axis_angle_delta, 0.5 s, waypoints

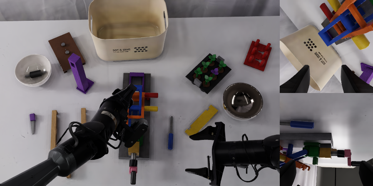R 249 -156 102, 19 76 -62, -98 21 -4, 84. L 383 32 174, 74 -24 -63, -39 62 -68, 40. Camera -3 -4 968, 45 -1 -89, -3 -100 0

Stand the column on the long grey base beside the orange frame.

right position: 0.0 0.0 0.0; rotation: -0.73 -0.12 0.67 0.1; gripper: 8.5
left position: 4.3 4.2 3.1; rotation: -0.88 0.13 0.45 36.2; gripper: 4.0
